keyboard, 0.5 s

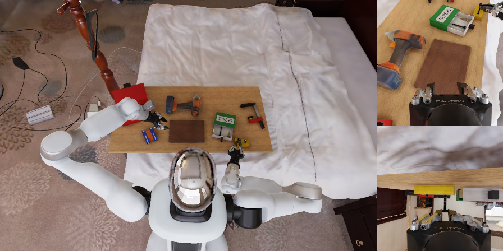R 308 1185 605, 30 17 94, -95 0 30, 14. L -114 1111 664, 55 82 17, 29 0 -96, 50. Camera 1376, 1 86 51, 100 -1 0

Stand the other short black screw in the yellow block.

R> a1 f4 s1 z12
